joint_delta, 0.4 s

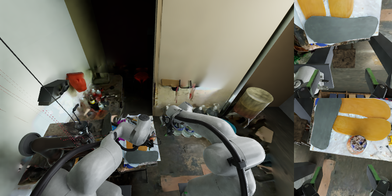R joints 9 -5 3 -140 39 125 -118, 425 -108 208, -14 50 -85, 96 27 0, 85. L joints -18 -25 -21 -149 -13 116 -27, 262 65 231, -16 5 -99, -2 -100 -5, 85. Camera -114 42 1160, 71 -2 -71, -3 -100 -1

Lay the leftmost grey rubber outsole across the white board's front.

R500500500500500500500501 L497472505482498493503501
